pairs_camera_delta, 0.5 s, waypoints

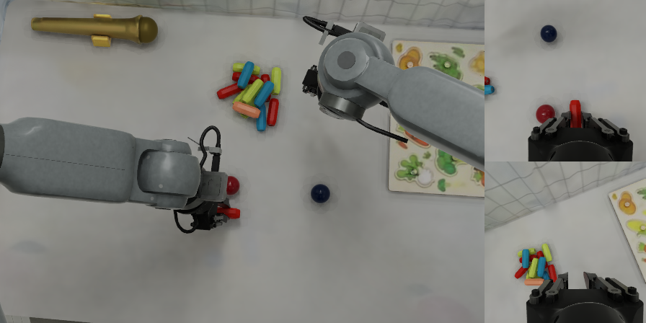R 133 -111 1221, -5 0 100, 92 38 4, 27. L -27 91 1305, 31 24 92, -10 97 -22, 19. Camera 1331, 0 -23 -97

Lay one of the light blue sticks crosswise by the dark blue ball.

R: position x=-125 y=-43 z=+76 rotation rx=-1.8 ry=-0.7 rz=+1.1 grip=-1 | L: position x=-1 y=+0 z=+0 rotation rx=+0.0 ry=+0.1 rz=-0.1 grip=-19
